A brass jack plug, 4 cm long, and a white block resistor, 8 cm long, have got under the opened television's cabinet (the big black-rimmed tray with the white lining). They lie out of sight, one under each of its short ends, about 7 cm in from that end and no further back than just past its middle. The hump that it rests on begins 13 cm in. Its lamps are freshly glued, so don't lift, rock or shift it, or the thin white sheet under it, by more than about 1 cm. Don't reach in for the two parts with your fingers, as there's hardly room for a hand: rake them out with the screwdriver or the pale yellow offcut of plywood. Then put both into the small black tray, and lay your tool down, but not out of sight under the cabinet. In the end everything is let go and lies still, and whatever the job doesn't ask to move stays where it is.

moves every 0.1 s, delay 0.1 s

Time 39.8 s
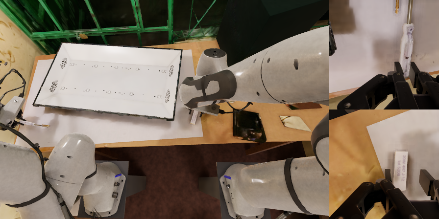C568 R532695325493597476404500529049e570545268 L316699315493600499482498402018e389554268

L519491479502501499490
L515491487502502500490
L513491490502502500490
L512491491503502500490
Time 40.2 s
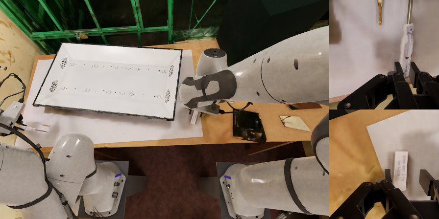C568 R532695325493597476404500529049e570545268 L319699309495600498482497402018e391552266

L512492490503501500490
L512492488503501500490
L512492488
L511492490503501501490
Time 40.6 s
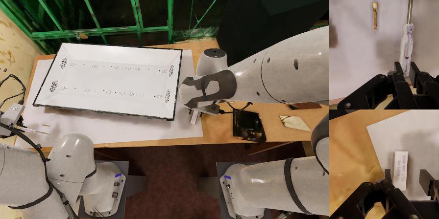C568 R532695325493597476404500529049e570545268 L320699307496600498482498402018e392551265

L510491493503501501490
L508492496503502502490
L507492498503502502490
L507492499503502502490
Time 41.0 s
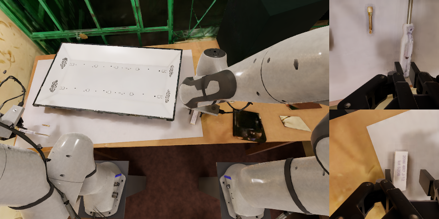C568 R532695325493597476404500529049e570545268 L321699305497600498482498402018e394551264

L506493499503501502490
L506493499503501502490
L506493499503501502490
L506493499503501502490
L505493499503501502490
L505493498
L504495498
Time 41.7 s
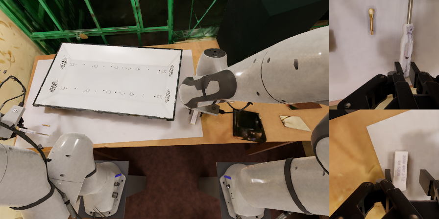C568 R532695325493597476404500529049e570545268 L322698305496600500482499402018e395550264

L502496499
L502498500
L501498500
hold
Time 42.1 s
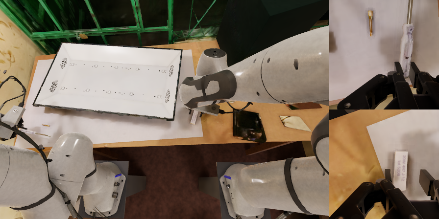C568 R532695325493597476404500529049e570545268 L322697304495600500481499402018e396550263

hold
hold
hold
hold
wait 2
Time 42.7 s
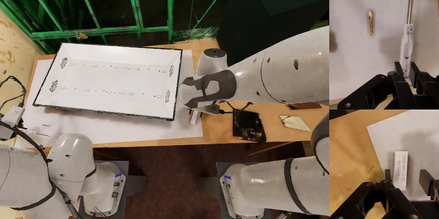C568 R532695325493597476404500529049e570545268 L322697304495600501481500402018e396550263

hold
hold
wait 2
R501509499500501500495 L500505500
R501518499500503500495 L500510500
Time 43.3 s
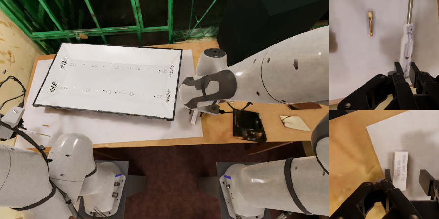C568 R532695325493597476404500529048e570545268 L323696304495600501481500402018e397549263

R501525498500503500494 L500514500
R501529497500503500500 L499518500500500501490
R500528497 L498521500
R500525497 L497523500
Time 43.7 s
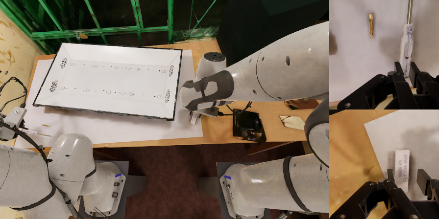C568 R532700325492597478405500531042e569546272 L323698305494600502481501402018e396550263

R500521498 L496523500
R501517498 L496521500
R501513499 L496519501
R501511500 L495517502
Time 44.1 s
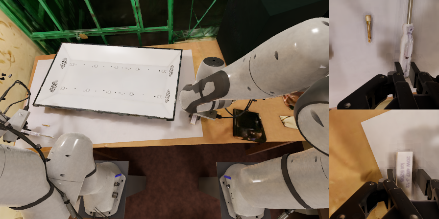C568 R532705324492597478405499532042e569548277 L324702304494600503480502402018e393551264

R501506500499500499491 L495514502
R501503500499500499491 L495511502
R501502501500500499460 L494509502498499501517
R501502501500500499467 L494508502498499501517
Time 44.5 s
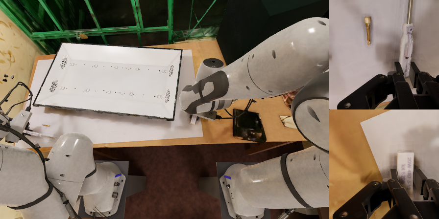C568 R532706324491597477405499533032e569548278 L324704304494600503480502402018e391552264

R501502501500500499469 L494507502498499501517
R501502501500500499477 L494507502498499501509
R502502501500500499477 L495508501
R502502501500499499477 L495508501
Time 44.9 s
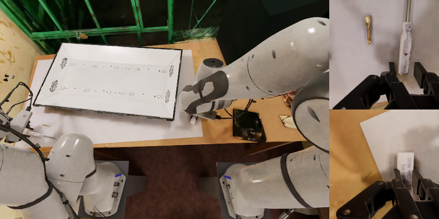C568 R532706324491597477406499533022e569548278 L324704304493600503480501402035e391552264

R502502501 L495508501
R502502501 L495508501
R502502501 L495508501
R502502501 L495507501
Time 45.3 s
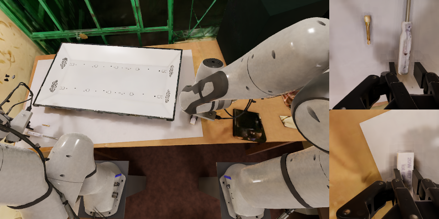C568 R532706324492597477406500533022e568548278 L324705304493600502480500402035e391552265

R502502501 L496506502
R503488501 L496504502
R504475501 L497502501
R516467498499499500490 L498494500
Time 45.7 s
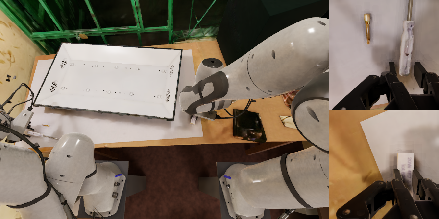C568 R532706324492597478405500532022e568548278 L323706304493600501481500402035e389553265

R528461495499497500490 L498486500
R527467494499497501490 L498486500
R536477491500496501490 L501482500
R543486487500494501490 L504479499500500500500
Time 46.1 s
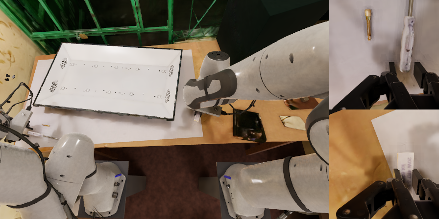C568 R537698326493597477405500532022e571546271 L322705305492600501481500402035e390553265

R548491485499494501490 L506477499
R553493485499493501490 L511479500
R554492485499493500490 L516481500500500500500
R553492486499493500490 L520484500
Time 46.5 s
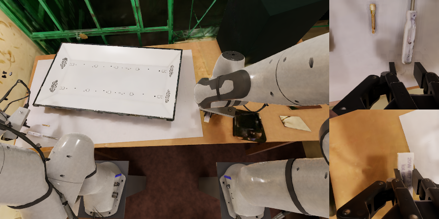C568 R549698324494597477404500528022e573544265 L321701307490599502481500402035e392552265

R552492485499493500490 L525488501500500500500
R552492485499492501490 L528489504500499501500
R551492485499492501490 L529491507
R551492485500492501490 L530491509500499503500
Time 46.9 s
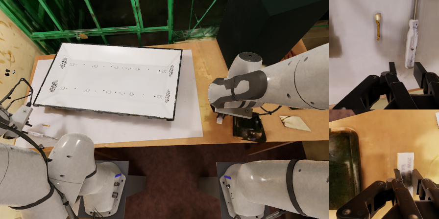C568 R564698322495597477403501522022e576544262 L325700308490599502480500402035e396550265

R551492485500493501490 L531491510500499504500
R549492486500493501490 L530491508500499504500
R550492486499493501490 L527491506500499504500
R550493486499492501490 L523491503500499503500
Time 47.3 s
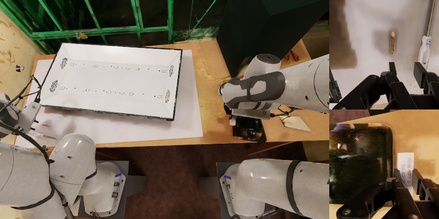C568 R578697320497597477401501517022e578543260 L333699313487599503481500402035e399549266

R548493486499493501490 L520492502500499503500
R533493487499494501490 L514492499
R529494487499495501490 L512493498
R525494488499495501490 L510493496
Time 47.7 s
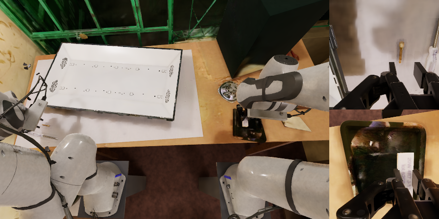C568 R591697318498597476401501512022e581543259 L338699315486599503481500402035e402548266

R525495488500495501490 L509493496500499503500
R524495489500495501490 L508493496
R521495490500496501490 L507493496
R515499491500496501490 L506493496
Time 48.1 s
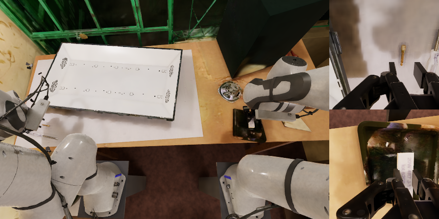C568 R598697317499597476400501509022e582543259 L339699315485599503482500402035e402548266

R510501493500497501490 L505493495
R507504494500497502490 L504493495
R506507494500497502490 L504493494
R507509495 L503493494
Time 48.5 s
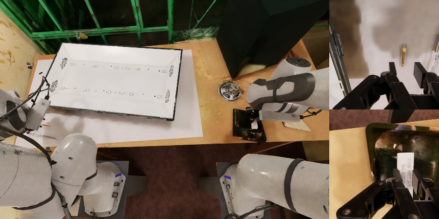C568 R601697316499597476400501508022e582543259 L340699316484599503482500402035e403548266

R507509495 L503493494
R506507496 L503493495
R504504496 L504493495
R504502497 L504493495
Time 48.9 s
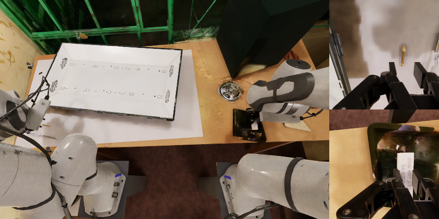C568 R602700315499597475400501508022e583543261 L340699316484599503482500402035e403548266

R503501498 L504493495
R504500498 L503493495
R503500498 L503493495
R503500498 L503494495
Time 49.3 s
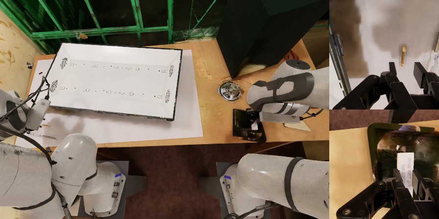C568 R602700315499597475400501508022e583543262 L340699315484599503482500402035e403548266

R503500498 L503495495
R503500498 L503495496
R503500498 L502496496
R503500498 L502496497
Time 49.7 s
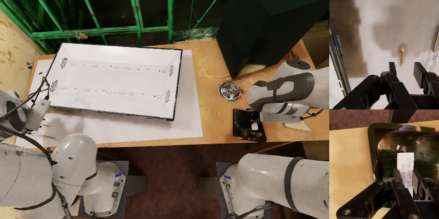C568 R602700315499597475400500507022e583543262 L340698315484599503482500402035e404547266

R502500498 L502496497
L502496497
R498500499 L502496497
R497500499 L502496497
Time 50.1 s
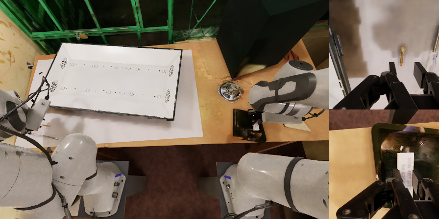C568 R603700314498597475400500506022e584543262 L340698315484599503482500402035e404547266

R498500500 L502496497
L502496497
L502497497
L501498498
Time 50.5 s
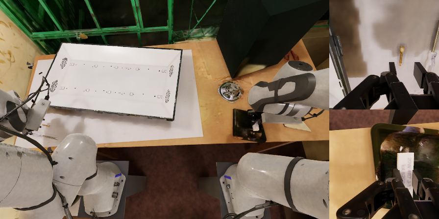C568 R603700314498597476400500505022e583543262 L340698315483599503482500402035e405547265

hold
hold
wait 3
R499501500 L501508500500500500494
R499503500 L501516500500500500494
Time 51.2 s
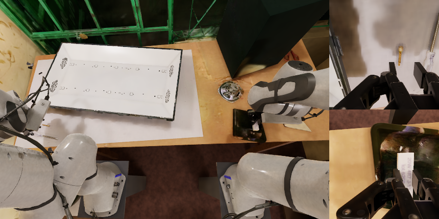C568 R603700314498597476400500505022e583543262 L340697314483598503482500402034e405547265

R499505500 L501521501500499499494
R499507500 L501525502
R499509500 L499526504
R500510501 L497524505
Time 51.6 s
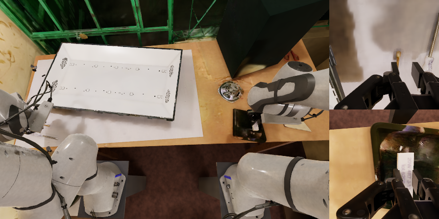C568 R603701314498597476400500505022e584544262 L342700313482598502483499401028e403548266

R500510501 L494521507
R500509501 L493519507
R500508501 L493517507
R500507501 L493516506
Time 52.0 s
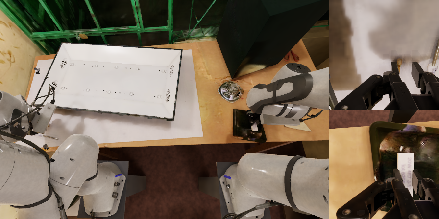C568 R603703314498597476400499505022e584544264 L342705313483598502483499401028e399549267

R501507501 L493515506
R501506502 L493515506
R501505502 L493512506
R501504502 L493510505
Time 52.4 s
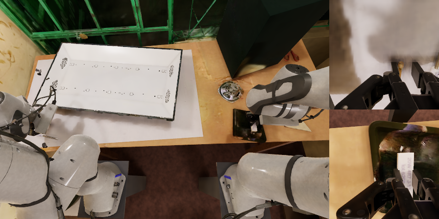C568 R603704314498597476400499505022e585544266 L342706313483598502483499401028e397550269

R501503502 L493507505
R501503502 L493504505
R501502502499501499514 L493504505500501500473
R501502502499501499511 L494504504500500500473
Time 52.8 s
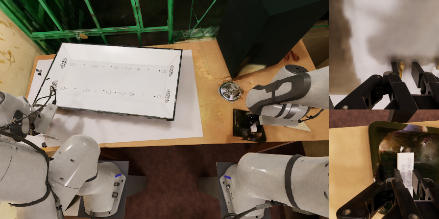C568 R602705314498597476400499505022e585544267 L342707313483599502483499401027e396551269

R501501503500501499511 L494505504500501500475
R501501503500500499505 L494505504500500500485
R501500502 L494505504500500500491
R501500502 L494505504500500500491
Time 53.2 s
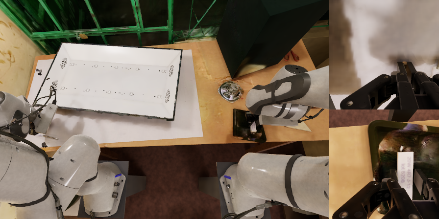C568 R602705314498597476400499506033e585544267 L342707313483598502483499401009e396551269

L494505504500500500491
R501500501 L494505503
R501500501 L494505503
R501500501 L494505503
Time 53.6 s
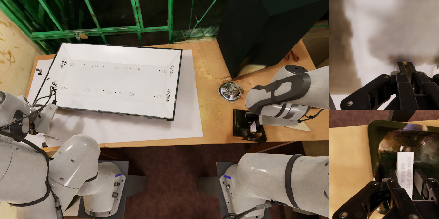C568 R602705314498597476400499505033e585544267 L342707313483598502483499401009e396551269

R501500501 L494505503
R501500501 L494495503
R501500501 L494486503
R501487501 L496471502
R501475501 L498457499
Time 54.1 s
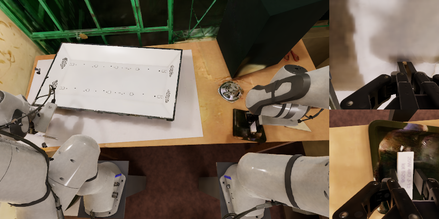C568 R603705314498597476400500505033e585544266 L341706315483598504484501401009e397550269

R510462501500503500500 L500445495
R517452500500505500500 L505439490498502500491
R530455499502508500500 L509442488498502500491
R538463497503509500500 L511448487498502499491
